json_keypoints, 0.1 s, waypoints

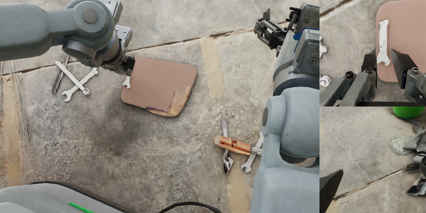R 546 -214 237, 82 11 -57, 13 -99 -1, 101. L 362 129 42, -1 0 -100, 10 -100 0, 20. Camera 203 -148 855, 13 19 -97, 36 -92 -13
{"right": {"points": [448.3, -227.5, 305.3, 538.1, -153.7, 237.6, 554.4, -274.0, 236.9]}, "left": {"points": [362.3, 128.5, 161.6, 363.5, 108.5, 41.6, 359.6, 148.7, 41.7]}}

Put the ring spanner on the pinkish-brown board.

{"left": {"points": [350.2, 165.2, 183.4, 357.3, 145.8, 63.5, 343.7, 183.1, 63.2]}}
